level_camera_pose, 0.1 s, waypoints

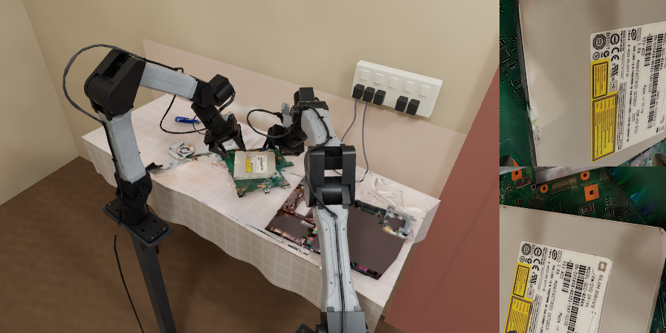R 71 705 914, -48 78 40, 88 44 20, 55. L -46 709 911, 48 88 -3, 88 -48 0, 56. Camera 783, 0 64 76, 100 0 0
R518676479452578540588544520055 L489677478548588497588452500056

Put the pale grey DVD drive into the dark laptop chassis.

R517677478451577541587544520055 L489678478548588498588452498055
